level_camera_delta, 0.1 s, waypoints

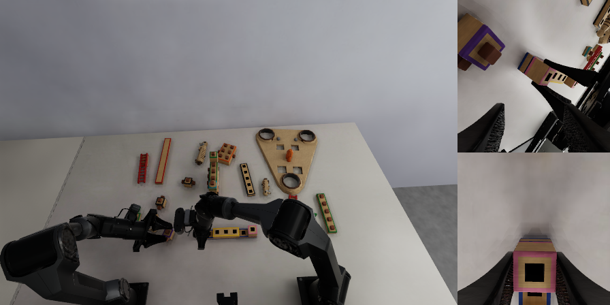R -128 843 301, -24 97 -2, -2 2 100, 31. L -236 788 280, 78 61 14, 47 -73 50, 50. Camera 887, -2 79 62, 100 3 0

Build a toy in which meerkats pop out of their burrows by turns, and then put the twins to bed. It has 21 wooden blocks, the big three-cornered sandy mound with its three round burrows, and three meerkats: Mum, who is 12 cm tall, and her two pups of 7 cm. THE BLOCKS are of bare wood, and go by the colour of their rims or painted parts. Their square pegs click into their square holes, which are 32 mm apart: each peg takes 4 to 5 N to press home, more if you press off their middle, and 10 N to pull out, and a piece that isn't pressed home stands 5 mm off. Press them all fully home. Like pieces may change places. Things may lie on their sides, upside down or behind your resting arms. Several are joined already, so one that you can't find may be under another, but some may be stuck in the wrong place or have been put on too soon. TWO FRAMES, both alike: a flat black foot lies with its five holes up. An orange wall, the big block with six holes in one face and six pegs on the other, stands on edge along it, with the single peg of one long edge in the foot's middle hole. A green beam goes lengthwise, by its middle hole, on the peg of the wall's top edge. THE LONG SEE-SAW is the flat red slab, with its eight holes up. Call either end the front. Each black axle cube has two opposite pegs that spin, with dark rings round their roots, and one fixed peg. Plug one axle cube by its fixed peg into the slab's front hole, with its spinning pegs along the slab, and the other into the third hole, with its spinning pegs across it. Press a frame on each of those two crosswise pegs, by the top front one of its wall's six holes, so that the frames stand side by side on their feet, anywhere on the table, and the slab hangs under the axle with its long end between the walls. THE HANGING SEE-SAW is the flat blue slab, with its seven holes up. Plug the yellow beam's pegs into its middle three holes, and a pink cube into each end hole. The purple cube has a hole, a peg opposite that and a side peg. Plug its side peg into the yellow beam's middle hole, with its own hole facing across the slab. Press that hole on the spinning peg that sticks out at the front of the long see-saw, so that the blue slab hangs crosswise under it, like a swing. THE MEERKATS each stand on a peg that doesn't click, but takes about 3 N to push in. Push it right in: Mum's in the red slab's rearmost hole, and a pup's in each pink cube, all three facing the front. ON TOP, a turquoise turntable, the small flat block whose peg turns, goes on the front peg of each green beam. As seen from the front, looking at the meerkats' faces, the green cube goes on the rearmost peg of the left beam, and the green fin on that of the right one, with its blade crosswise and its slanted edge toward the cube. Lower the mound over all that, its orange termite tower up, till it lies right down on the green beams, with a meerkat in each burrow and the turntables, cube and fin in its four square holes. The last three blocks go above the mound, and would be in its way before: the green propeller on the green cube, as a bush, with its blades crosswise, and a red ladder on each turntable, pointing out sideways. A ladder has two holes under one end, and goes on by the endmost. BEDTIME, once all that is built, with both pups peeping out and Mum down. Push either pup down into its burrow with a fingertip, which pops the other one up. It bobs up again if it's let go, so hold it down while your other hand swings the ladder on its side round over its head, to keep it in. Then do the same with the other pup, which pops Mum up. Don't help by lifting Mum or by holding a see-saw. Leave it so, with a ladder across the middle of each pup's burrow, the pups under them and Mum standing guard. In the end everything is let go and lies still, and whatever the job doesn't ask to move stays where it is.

R501502499500500501469 L501500500500501500501
